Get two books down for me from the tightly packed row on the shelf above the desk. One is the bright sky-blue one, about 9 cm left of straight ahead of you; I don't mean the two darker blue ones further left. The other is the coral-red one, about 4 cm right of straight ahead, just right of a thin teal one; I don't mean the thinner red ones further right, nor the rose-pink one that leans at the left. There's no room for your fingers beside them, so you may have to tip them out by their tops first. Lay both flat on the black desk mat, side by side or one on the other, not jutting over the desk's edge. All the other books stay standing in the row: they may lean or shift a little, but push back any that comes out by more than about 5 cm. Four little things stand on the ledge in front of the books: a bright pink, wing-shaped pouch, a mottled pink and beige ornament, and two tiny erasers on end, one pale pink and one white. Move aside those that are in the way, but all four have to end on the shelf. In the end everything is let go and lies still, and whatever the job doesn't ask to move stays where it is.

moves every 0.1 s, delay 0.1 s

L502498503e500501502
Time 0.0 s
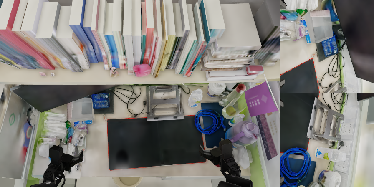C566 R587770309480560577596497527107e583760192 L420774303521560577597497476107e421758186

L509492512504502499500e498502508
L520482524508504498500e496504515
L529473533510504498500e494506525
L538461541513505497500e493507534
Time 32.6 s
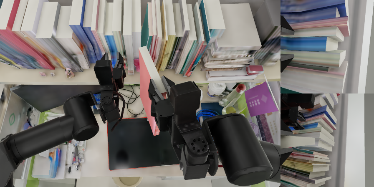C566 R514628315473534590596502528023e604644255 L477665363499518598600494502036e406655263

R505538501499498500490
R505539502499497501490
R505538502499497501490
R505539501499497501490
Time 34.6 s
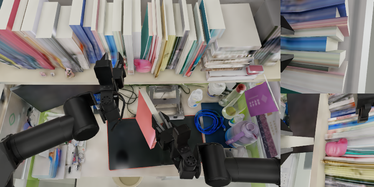C566 R516700316460529587592513538023e624686256 L477665363499518598600494502036e406655263

R490541497498502503490e490533518
R489541497498503503490e487537520
R487540496498503504490
R486540497498504504490
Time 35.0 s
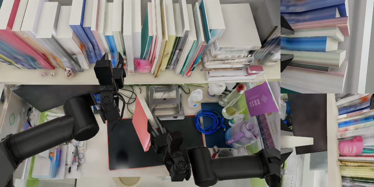C566 R513714316463527589593518533023e618698264 L477665363499518598600494502036e406655263

R485540497498504504490
R484539496498504505490
R483538496499505505490
R482538496499505504490
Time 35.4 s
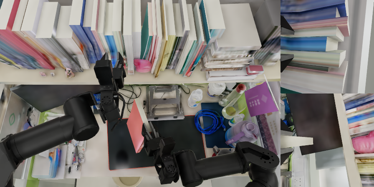C566 R507728316469524592594525525023e609712270 L477665363499518598600494502036e406655263

R482537495499505504490e475548500
R482536496499505505490e476552492
R483536496498506506490
R483534496499506505490
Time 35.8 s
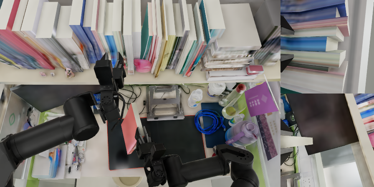C566 R501742315475523594594531517023e599730269 L477665363499518598600494502036e406655263

R482534496500505504490e474544481
R482535496500505505490e475547472
R485536496498507505490
R497531495499505507490
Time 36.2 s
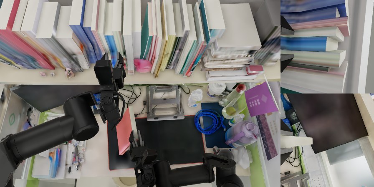C566 R495756314483521596593537509023e590745261 L477665363499518598600494502036e406655263

R509526493501503508490e502526462
R517526492501502509490e509525455
R521528490500503510490
R523525491501503511490
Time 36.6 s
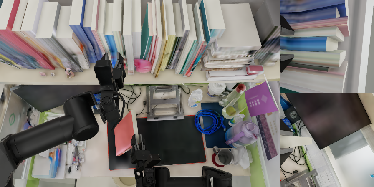C566 R500765312484516597587550506023e590753249 L477665363499518598600494502036e406655263

R523526492501503512490
R524527493500502513490e506510467
R524528493500500513490e506508469
R525529494499500513490
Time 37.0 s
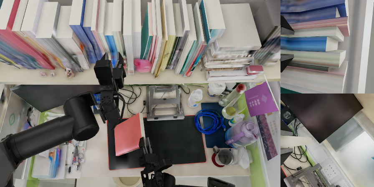C566 R510774311483510598575566506023e593756239 L477665363499518598600494502036e406655263

R524529497498500513490
R522531498498500513490
R520531497498500513490
R518532496498499514490
